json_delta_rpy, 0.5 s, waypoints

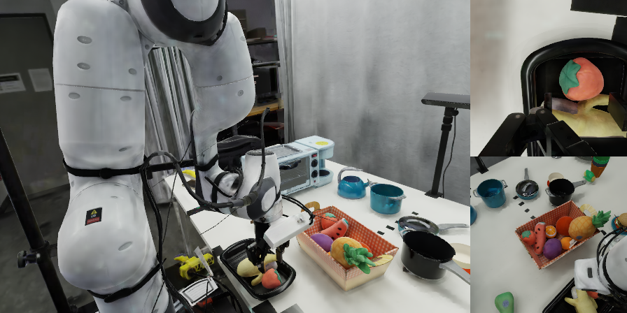R 341 90 69, -1 1 -100, -100 -6 1, 62. Camera 34 -410 614, 41 85 -33, 87 -47 -13

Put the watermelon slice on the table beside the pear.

{"arm": {"position": {"x": 53.5, "y": -6.4, "z": 60.0}, "rotation": {"roll": 7.3, "pitch": -0.5, "yaw": -32.6}, "grip": 0.64}}
